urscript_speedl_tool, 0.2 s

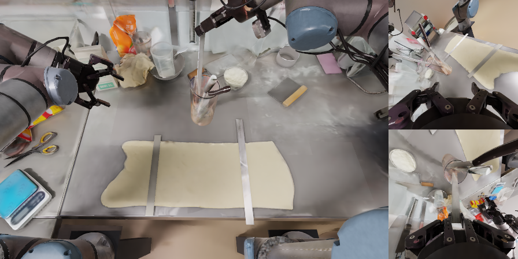R 25 370 509, -68 69 26, -54 -24 -81, 27. L -239 501 386, 69 72 5, -53 55 -65, 87. Camera 753, 1 89 46, 100 -1 0

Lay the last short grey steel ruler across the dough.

speedl(in_tool([-0.044, 0.008, -0.041, 0.00, 0.00, 0.00]), a=5) # right
rq_move(255) # right
speedl(in_tool([0.000, 0.000, 0.000, 0.00, 0.00, 0.00]), a=5) # left
rq_move(0) # left
